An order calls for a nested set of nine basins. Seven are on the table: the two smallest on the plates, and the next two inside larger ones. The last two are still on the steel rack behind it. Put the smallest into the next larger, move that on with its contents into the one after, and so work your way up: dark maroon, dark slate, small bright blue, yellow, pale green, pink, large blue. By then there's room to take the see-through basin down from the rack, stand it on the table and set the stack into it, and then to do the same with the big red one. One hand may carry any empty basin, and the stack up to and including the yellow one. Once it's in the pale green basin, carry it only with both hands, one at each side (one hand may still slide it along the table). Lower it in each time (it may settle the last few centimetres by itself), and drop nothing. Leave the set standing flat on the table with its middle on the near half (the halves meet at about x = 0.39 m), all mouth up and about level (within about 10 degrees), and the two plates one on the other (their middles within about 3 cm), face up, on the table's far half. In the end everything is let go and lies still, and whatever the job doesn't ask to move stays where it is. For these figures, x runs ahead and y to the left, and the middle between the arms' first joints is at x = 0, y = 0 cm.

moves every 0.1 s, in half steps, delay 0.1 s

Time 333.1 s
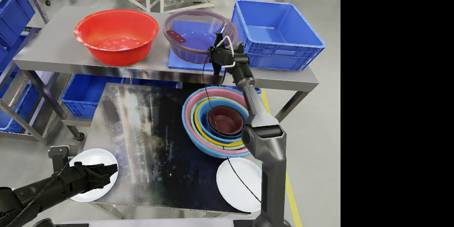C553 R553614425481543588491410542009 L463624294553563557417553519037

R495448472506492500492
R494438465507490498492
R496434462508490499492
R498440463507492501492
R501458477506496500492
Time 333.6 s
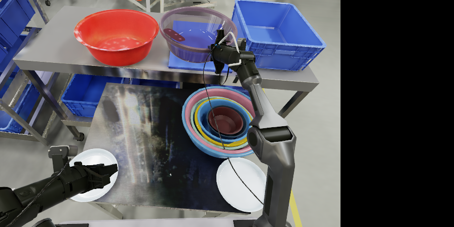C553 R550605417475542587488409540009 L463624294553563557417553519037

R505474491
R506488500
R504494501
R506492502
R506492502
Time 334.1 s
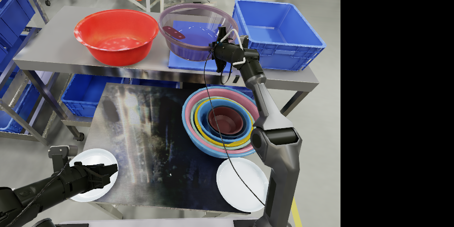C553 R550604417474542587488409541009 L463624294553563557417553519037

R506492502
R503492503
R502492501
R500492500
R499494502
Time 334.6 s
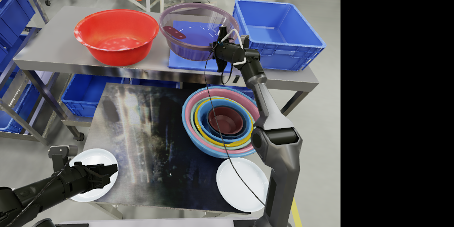C553 R551603417475542587487409540009 L463624294553563557417553519037

R500496500
hold
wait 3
R495484482500494500492
R492470464499490502492
R483448440499484502492
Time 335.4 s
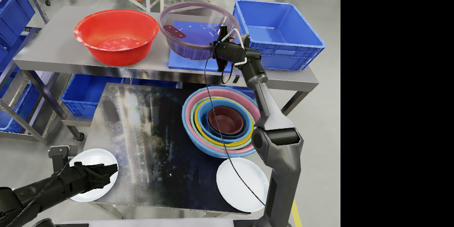C553 R551599414472540587487408538008 L463624294553563557417553519037

R477438424497480500492
R471438415496476499492
R465444416493474499492
R459458419490472499492
R454468422489472498492
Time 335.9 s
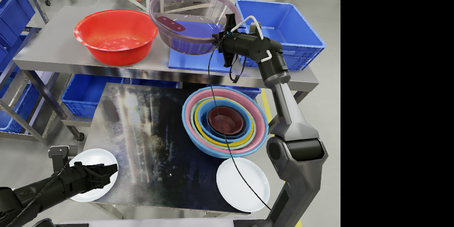C553 R546582397459539583481408534008 L463624294553563557417553519037

R449476425490470499492
R442478427493468499492
R433486431494466500492
R423500433493462499492
R415520436492460501492
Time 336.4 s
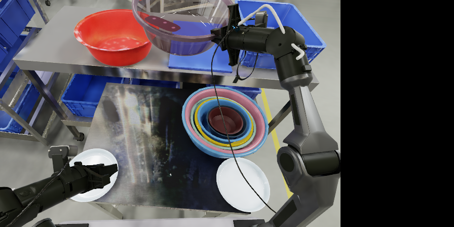C553 R538570383445537575473407527008 L463624294553563557417553519037

R411536438490460499492
R410552442490460499492
R409562443490458499492
R409570446490460499492
R410574448490460499492
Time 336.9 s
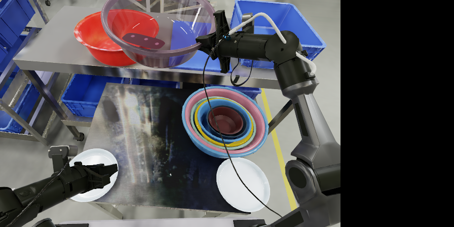C553 R525573371432538563466408518008 L463624294553563557417553519037

R412582449490462499492
R413590447489462501492
R413600447487464499492
R414608446486464501492
R416618450484466500492
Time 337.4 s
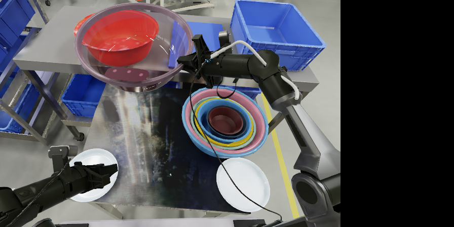C553 R512585361422539549459409508008 L463624294553563557417553519037

R416624453483466501492
R415632463480470501492
R415640470477470501492
R417650488475474502492
R418658499472476502492
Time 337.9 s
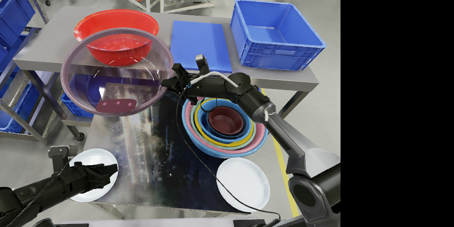C553 R500605358418542540455411501008 L463624294553563557417553519037

R422652516469482502492
R422642525468484503492
R433616524469486505492
R443594522469490508493
R457570500468490509494
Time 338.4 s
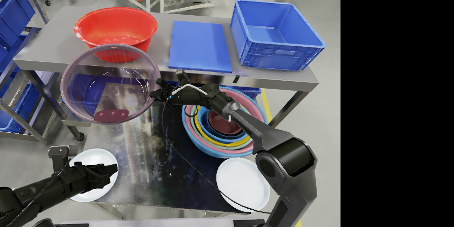C553 R490625369419546537452412503007 L463624294553563557417553519037

R468554482468488509494
R472544468469488510494
R474540463469488510494
R475540462469488510494
R475540462471486509494
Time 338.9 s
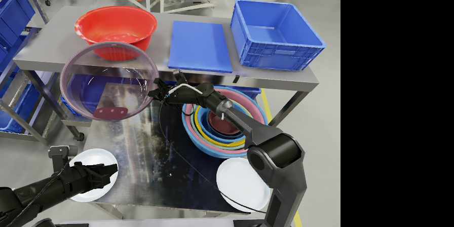C553 R489628371419546537452412504006 L463624294553563557417553519037

R479538463472486507494
R482530466478486504495
R485526468482488503495
R488526471486488501495
R491526474487490499495
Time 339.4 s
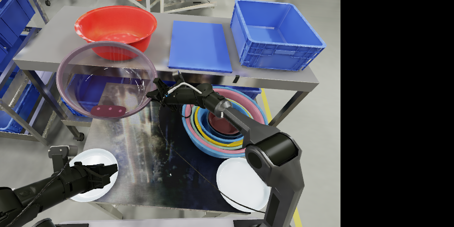C553 R487629370417544533456411511006 L463624294553563557417553519037

R494524479491492498495
R498520485494494498494
R499514492
R500478503511498499495
R499440510520498504495
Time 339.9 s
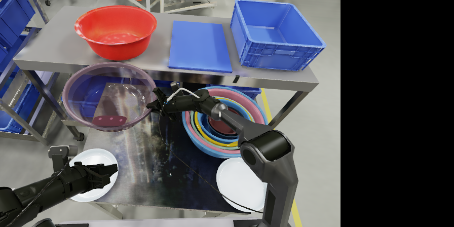C553 R487640366418551524453414521006 L463624294553563557417553519037

R498436511522500506495
R498450509517500505495
R499474507509500502495
R499494504
R500504503
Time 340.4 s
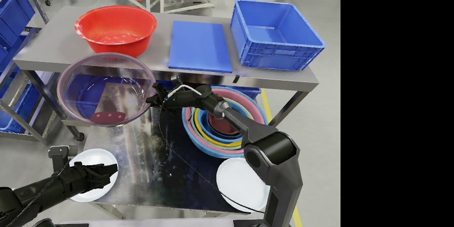C553 R487632367416547527455412513006 L463624294553563557417553519037

R500506503
R502508501
R500506500
R500506500
R500506500
R500506500
hold
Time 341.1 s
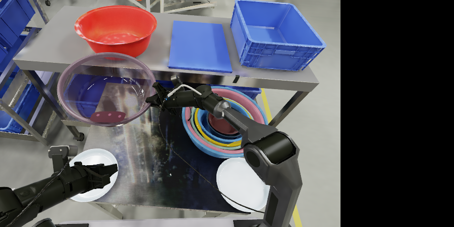C553 R487633367416547527455412514006 L463624294553563557417553519037

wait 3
R496512489497500500495
R493526475492500501495
R491546474492500501495
R490556478
R492548488
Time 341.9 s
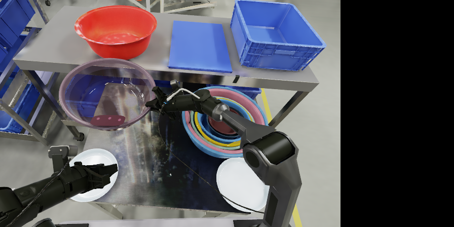C553 R486639365417548526455413518006 L463624294553563557417553519037

R495546493
R498532493
R498518490
R496508489
R496504486499494502495
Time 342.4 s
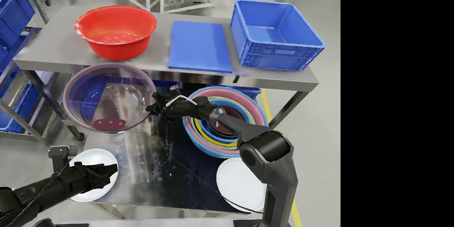C553 R486644365417548528455412518006 L463624294553563557417553519037

R496504486499494502495
R496504486499494502495
R496504486499494502495
R496504489
R497502492
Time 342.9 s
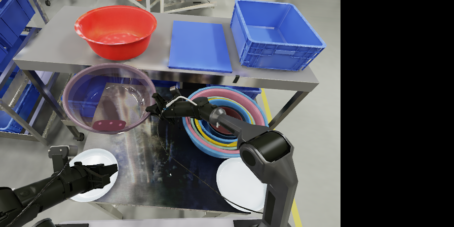C553 R486644364416548527455412517006 L463624294553563557417553519037

R498500496
hold
hold
hold
hold
R500500500498500499527
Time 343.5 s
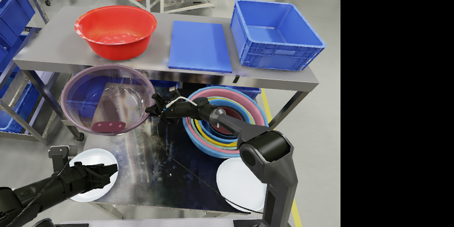C553 R486644364416548526455412517006 L463624294553563557417553519037

R500500500498500499527
R521494494498500499518
R545488489
R558478474498500493500
R565476469498500490500
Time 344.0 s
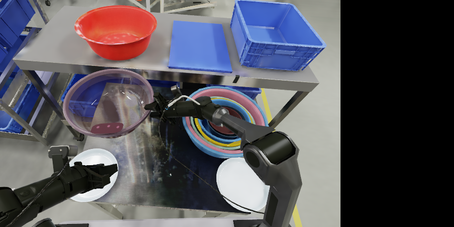C553 R491638361415547525456412516031 L463624294553563557417553519037

R526474470497498482500 L520500520499496502500
R488476471497498476500 L538498542496492502500
R505478497508502473500 L564496570495486503500
R537474519522504472500 L581490587496482505500
R585484540531504474506 L594492593496480505500
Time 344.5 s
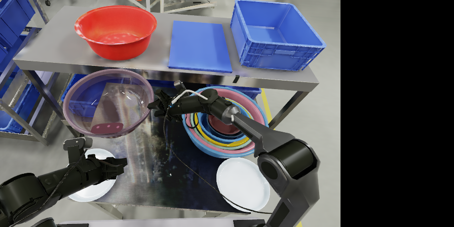C553 R494629357421556525445417509033 L474627304546569555414551508037

R617494555533506478506 L597492593496478505500
R635506555531506482500 L599494590498476506505
R639516548530504484500 L598494586500474506505
R639516539529502485500 L595494583502472507500
R635512534528502487500 L587494580502470510500
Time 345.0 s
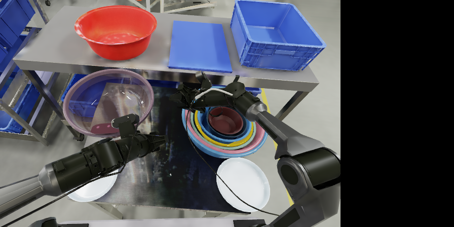C553 R517625363425556535438422493037 L496631321534575557412546492041

R636508530526504486505 L583492578505468510500
R635508526525504484505 L580488576506466508500
R635508526522504482500 L573484572509466508500
R633510527520504480500 L565478568509468508500
R635516528517506478500 L542466555510472506500
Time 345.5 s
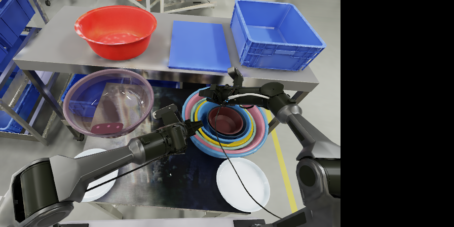C553 R544620367430554546431431478041 L520641336518578559412540474041

R637518533516508476500 L523454544512476505500
R638524534516508476500 L496438526513482503500
R638534537516508476500 L478426513514486502500
R640548535516508479500 L472418505513490501500
R638558534516508482500 L470416503514492499500
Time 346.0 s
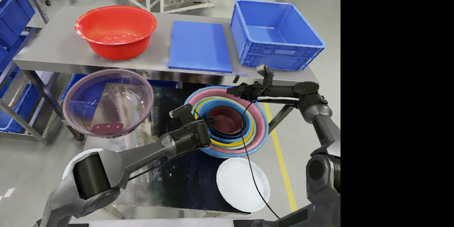C553 R574620371441557557420448469041 L527646341511579560413537467041

R638562531518506486500 L470414503514494499500
R635560528521506489500 L470414503514494499500
R618556527518506492500 L472420502513494498500
R599554524515504495500 L480432501510496495500
R562542517506504500500 L486456501505498497500
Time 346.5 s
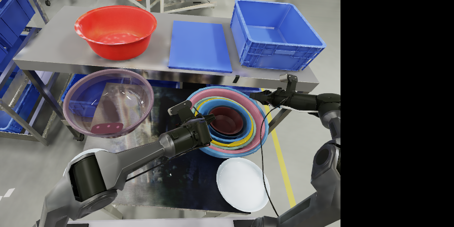C553 R597628374447553566416461463041 L524637342510576564414539467041

R530530511 L493482499
R512522508498504506500 L497498500
R506520508498504506500
R506522508496504505500
R508522507496504505500
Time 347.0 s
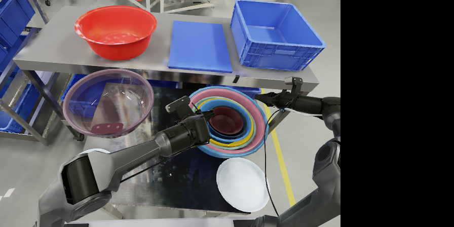C553 R599629375447553566416461463041 L523636342510576565414539467041

R506520505496504505500
R506514505
R506508502
R504504501
hold
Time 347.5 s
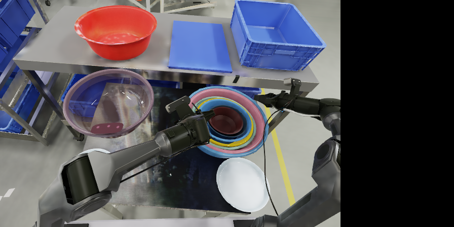C553 R599631375447553566416460464041 L523636342510576565414539467041

hold
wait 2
R500522500 L502520501
R502544501 L503538503
R498562499 L507556504
R494570498 L512568505
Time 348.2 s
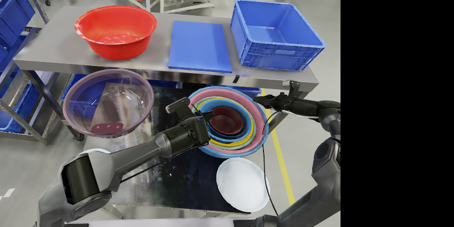C553 R600638375447553566416458466041 L524640342510575565414539468041

R488560495 L513566506
R483548495 L514560505
R483526495 L510538504
R484512497501494498500 L504522501
R486502498501492498500 L501512498
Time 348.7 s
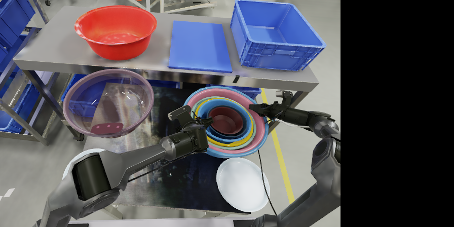C553 R600645375449553568415459468041 L526648343510575565414539468041

R484500497500492500500 L500510497
R484500497500492500500 L500510497
R484498497500492500500 L500510497
R487498497500492500460 L500508497498498499460
R490498496500494500460 L500506497500500500460
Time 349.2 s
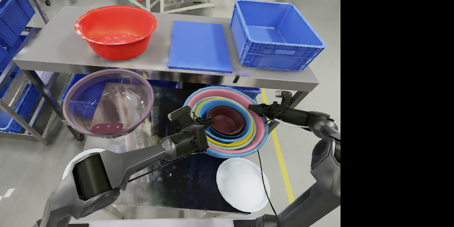C553 R599645375447553567416458467026 L525649343509576565414539467026

R494500498501496498474 L501504498500500500474
R497500497503496497475 L501502498500500500475
R497500497503496497475 L501502498500500500475
R497500497
R494484498 L499486502
R490470499 L499470502501502498490
R483454498 L490454502
R477438499504498498490 L482440503
